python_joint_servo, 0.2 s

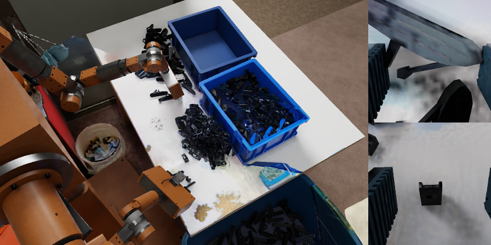R joints 73 -95 -97 -124 -3 59 -5, 330 -202 52, 73 10 -67, 13 -99 0, 44. L joints -113 -107 122 -83 7 97 -20, 547 128 17, 25 -6 -97, -25 -97 0, 46. Camera 113 -465 988, 32 40 -86, 78 -63 0
right.servo_j([1.269, -1.664, -1.688, -2.158, -0.056, 1.035, -0.092])
right.gripper.move(0.044)
left.servo_j([-1.968, -1.870, 2.135, -1.454, 0.120, 1.700, -0.347])
left.gripper.move(0.046)

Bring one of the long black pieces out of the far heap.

right.servo_j([1.170, -1.594, -1.723, -2.118, -0.058, 0.784, -0.027])
left.servo_j([-1.970, -1.873, 2.136, -1.461, 0.120, 1.710, -0.348])
left.gripper.move(0.030)
